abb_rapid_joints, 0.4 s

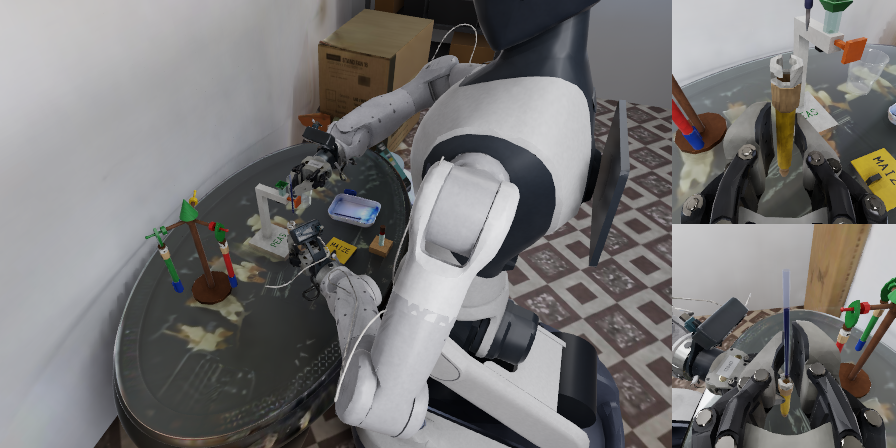R joints -22 -46 -8 -96 -30 -27 -16, 395 69 337, 7 100 -3, 100 -7 3, 3. L joints 87 -50 -27 -102 52 31 25, 394 93 197, 90 -42 -3, -42 -91 0, 16. Camera -47 700 958, 34 -64 -69, -89 -47 0
T_ROB_R: MoveAbsJ [-21.6,-46.5,-7.9,-96.1,-30.1,-26.9,-16.5], vmax, fine, tool0;
T_ROB_R: g_MoveTo 2.8;
T_ROB_L: MoveAbsJ [87.1,-49.7,-26.8,-101.8,52.4,30.7,25.5], vmax, fine, tool0;
T_ROB_L: g_MoveTo 15.8;

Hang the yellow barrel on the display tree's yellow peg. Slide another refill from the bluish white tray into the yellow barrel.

T_ROB_R: MoveAbsJ [-23.5,-48.0,-7.8,-95.1,-29.5,-25.3,-17.8], vmax, fine, tool0;
T_ROB_R: g_MoveTo 0.0;
T_ROB_L: g_MoveTo 0.0;
